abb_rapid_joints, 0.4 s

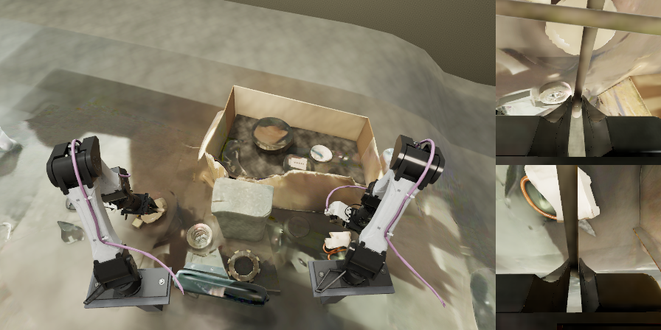R joints -30 127 33 3 -5 -97, 185 -440 97, 3 8 -100, 93 -38 0, 12. L joints 16 130 45 6 11 -66, 304 329 112, 23 -14 -96, 96 -15 25, 13. Camera -197 -6 1133, 56 -3 -83, -5 -100 0
T_ROB_R: MoveAbsJ [-29.6,127.1,33.4,3.0,-4.7,-97.4], vmax, fine, tool0;
T_ROB_R: g_MoveTo 11.6;
T_ROB_L: MoveAbsJ [15.8,129.8,44.6,5.8,11.3,-65.7], vmax, fine, tool0;
T_ROB_L: g_MoveTo 13.4;

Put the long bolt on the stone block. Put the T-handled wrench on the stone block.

T_ROB_R: MoveAbsJ [-29.8,126.9,33.8,1.9,-5.0,-97.6], vmax, fine, tool0;
T_ROB_R: g_MoveTo 0.0;
T_ROB_L: MoveAbsJ [15.5,128.3,44.3,5.4,10.9,-65.1], vmax, fine, tool0;
T_ROB_L: g_MoveTo 0.0;
